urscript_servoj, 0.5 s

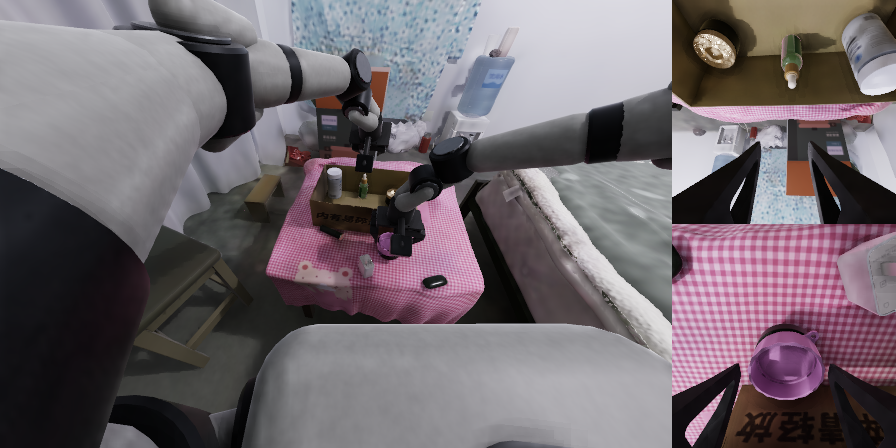R joints -89 42 -96 -102 -19 -25 -57, 406 -87 45, 1 -1 -100, 18 98 -1, 79. L joints -90 10 -75 -57 -56 -42 -33, 639 -40 181, 53 -15 -83, 24 97 -2, 43. Torso joints 160. Base. Camera 65 59 461, 70 1 -72, 0 -100 -1
servoj([-1.5562, 0.7395, -1.6697, -1.7742, -0.3244, -0.4417, -0.9889]) # right
rq_move(31) # right
servoj([-1.5726, 0.1675, -1.3030, -1.0005, -0.9791, -0.7326, -0.5765]) # left
rq_move(133) # left
set_torso([0.160])
set_base([0.000, 0.000, 0.0000])

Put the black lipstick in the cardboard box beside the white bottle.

servoj([-1.6758, 0.8807, -1.6446, -1.8034, -0.2473, -0.6018, -1.0402]) # right
rq_move(27) # right
servoj([-1.6421, 0.3348, -1.4051, -1.2890, -0.6711, -0.4755, -0.8057]) # left
rq_move(147) # left
set_base([0.000, 0.000, -0.0002])
